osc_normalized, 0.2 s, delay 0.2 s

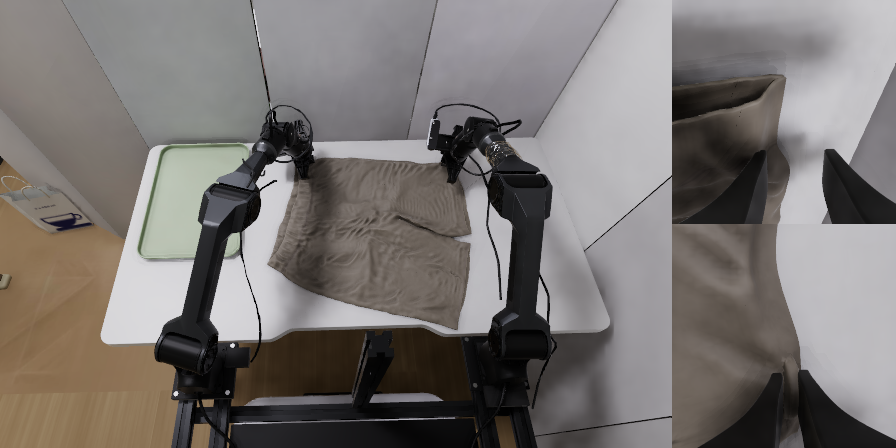R 555 -298 19, 32 10 -94, 93 -21 30, 8. L 583 93 30, 42 -29 -86, 91 9 41, 29. Camera -186 42 933, 51 -2 -86, -3 -100 0

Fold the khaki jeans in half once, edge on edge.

[0.000, 0.000, 0.000, 0.000, 0.000, 0.000, 1.00, -0.003, -0.012, 0.041, 0.004, -0.014, -0.018, 0.41]
